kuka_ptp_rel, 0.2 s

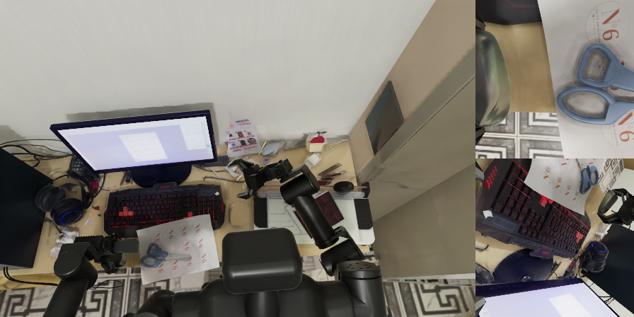R joints -19 -13 25 -97 19 -3 74, 425 57 153, 3 88 -47, 84 23 49, 107. L joints -112 121 -136 -119 -22 6 -70, 205 504 39, 0 -1 -100, -100 0 0, 93. Camera 28 35 1166, 44 -1 -90, -6 -100 -2

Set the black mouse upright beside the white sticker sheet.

R: PTP_REL {A1 -10.13, A2 -0.44, A3 8.79, A4 8.47, A5 5.27, A6 -7.06, A7 5.92}
L: GRIP(80.4)
